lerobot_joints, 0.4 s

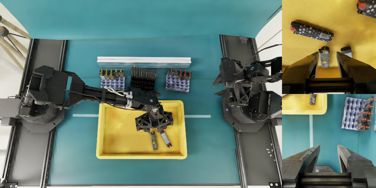R joints -17 -46 45 8 66 -19, 40 -257 213, 1 42 -91, 100 0 2, 31. L joints -2 36 -9 -23 60 -90, -93 -42 29, -34 -8 -94, 15 -99 3, 31. Camera -158 24 806, 29 -1 -96, 0 -100 1
{"right_j1.pos": -16.8, "right_j2.pos": -45.6, "right_j3.pos": 45.3, "right_j4.pos": 8.1, "right_j5.pos": 66.3, "right_j6.pos": -19.2, "right_grip.pos": 44, "left_j1.pos": -2.4, "left_j2.pos": 35.5, "left_j3.pos": -9.3, "left_j4.pos": -22.6, "left_j5.pos": 60.2, "left_j6.pos": -90.2, "left_grip.pos": 45}

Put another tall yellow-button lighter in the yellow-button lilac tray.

{"right_j1.pos": -16.8, "right_j2.pos": -45.6, "right_j3.pos": 45.3, "right_j4.pos": 8.1, "right_j5.pos": 66.3, "right_j6.pos": -19.2, "right_grip.pos": 46, "left_j1.pos": -2.9, "left_j2.pos": 37.2, "left_j3.pos": -8.9, "left_j4.pos": -22.7, "left_j5.pos": 59.6, "left_j6.pos": -90.2, "left_grip.pos": 46}
